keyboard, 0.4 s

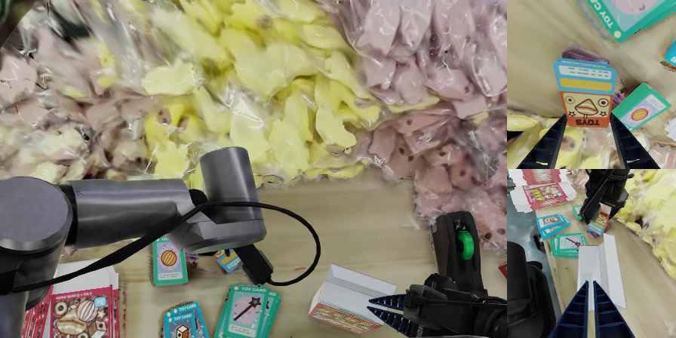R 182 722 105, -69 66 30, 33 -9 94, 6. L -70 845 253, -13 98 12, -73 -2 -69, 55. Camera 906, 0 91 41, 100 0 0

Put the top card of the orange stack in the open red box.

R> a8 r21 w5 i5 q7 j1 x1 L> d17 r46 s20 k8 e1 l7 x6
